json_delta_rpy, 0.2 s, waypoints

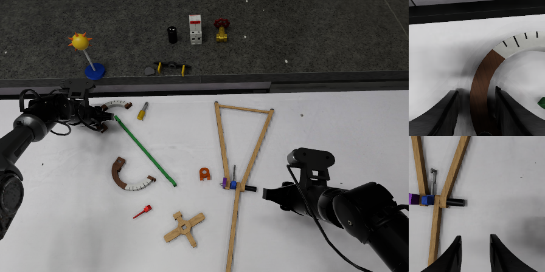R 260 -208 124, 40 14 -91, -11 -98 -19, 21. L 550 278 17, 49 -5 -87, -10 -99 0, 32. Camera 91 -23 710, 48 -2 -88, -5 -100 0

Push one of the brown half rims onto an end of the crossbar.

{"right": {"position": {"x": -0.1, "y": 0.0, "z": -0.1}}, "left": {"position": {"x": 2.0, "y": -4.0, "z": -1.4}, "rotation": {"roll": 0.0, "pitch": -0.3, "yaw": -0.4}}}
